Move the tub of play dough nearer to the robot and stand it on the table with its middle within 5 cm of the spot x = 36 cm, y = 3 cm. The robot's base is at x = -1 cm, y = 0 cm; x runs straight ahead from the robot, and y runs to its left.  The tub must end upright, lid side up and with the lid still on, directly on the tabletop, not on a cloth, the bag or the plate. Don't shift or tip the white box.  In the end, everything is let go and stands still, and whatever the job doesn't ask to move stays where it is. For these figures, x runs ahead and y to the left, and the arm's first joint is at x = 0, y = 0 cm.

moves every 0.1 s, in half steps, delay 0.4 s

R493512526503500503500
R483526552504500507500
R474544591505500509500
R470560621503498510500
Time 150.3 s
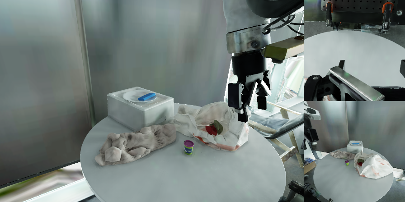C521 R570552350524596489417514446084e628441275

R465570637502498509500
R460578644500498510500
R459582645500498510500
R456586645500498510500
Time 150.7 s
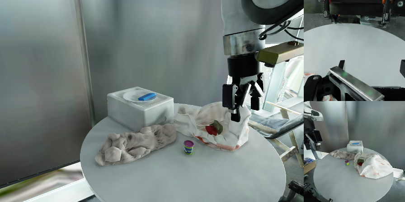C521 R567555356520598492416513447084e625441279

R457588644503496510500
R458592641503496510500
R459596637503496510500
R460600634503496510500
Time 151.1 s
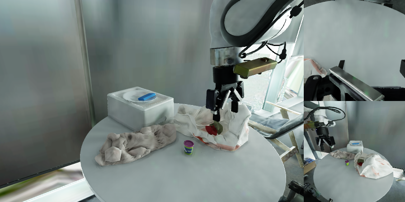C521 R562566375514599494416509447084e616440297

R463608631505496509500
R465614627505496509500
R468610612506496511500
R473602600506496511500
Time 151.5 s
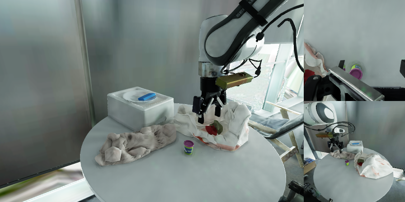C521 R557579393508600496415505447084e608445316

R479582579504498507500
R485564564
R488536546
R493516532
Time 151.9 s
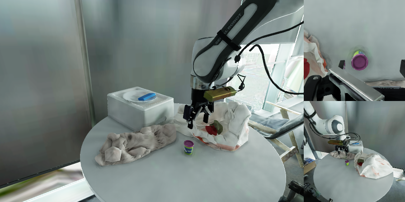C521 R552594408503600498416501446084e601454333

R496502521
R500496516
R503496513
R502496512
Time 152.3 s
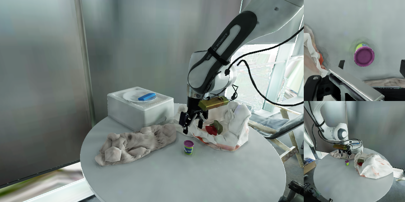C521 R550604415500600498415500447084e598461342

R503498510
R504498507
R504500505
hold
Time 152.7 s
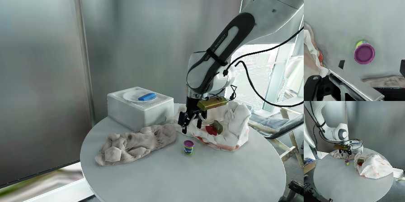C521 R549605417500600499415499447084e598462343

hold
hold
R497532503
R495560507
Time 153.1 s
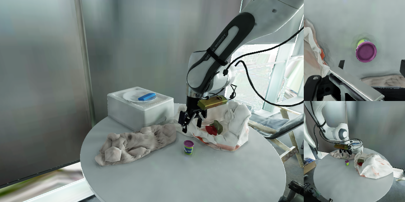C521 R549604418500600500416500446084e598462343

R495560507
R495572509
R494570508
R494566508
R492546506
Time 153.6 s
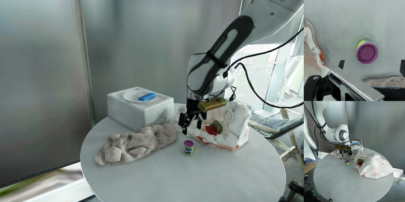C521 R550608418500600500416500445084e597464345

R494540505
R494532505503500500500
R493528504
R494526502
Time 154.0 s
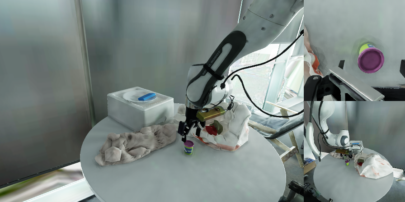C521 R550618418500600499416499445084e595470350

R494524502
R496522501
R496520501
R496520501
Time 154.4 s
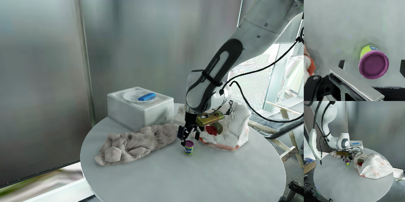C521 R549623419499600499417499445084e594473353

R496516501
R494510502
R493504501
R494500499
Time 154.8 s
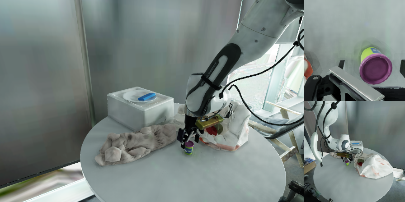C521 R550626419499600499417499445084e594476354

R494500499
R497500500
hold
hold
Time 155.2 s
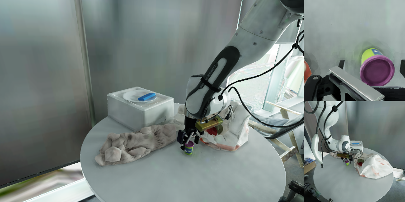C521 R549628419499600499417499445084e593477355

hold
hold
R500498500500502500460
R500498500500502500460
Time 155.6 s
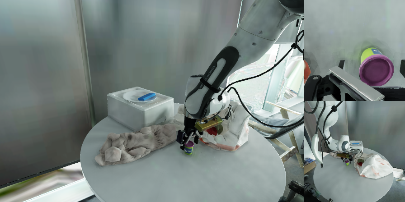C521 R549628419500600500417500444084e592477354

R500498500500500500460
R499498498500500500460
R499500498500500500460
R499500498500500500460
